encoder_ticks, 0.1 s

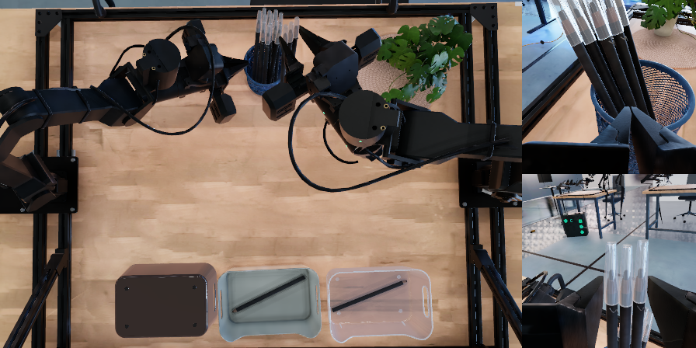R joints -10 92 62 17 47 14, 207 -36 284, 84 52 -16, 52 -85 -9, 29. L joints 34 104 41 40 11 5, 227 48 106, 33 -86 -39, -94 -35 0, 0. Camera -19 12 859, 4 1 -100, -2 -100 -1
1937,3091,2752,2241,2582,2210,29,2433,3228,2517,2500,2178,2101,0

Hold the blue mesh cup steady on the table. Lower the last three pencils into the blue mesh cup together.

1894,3162,2823,2267,2552,2202,0,2433,3228,2517,2499,2178,2101,0
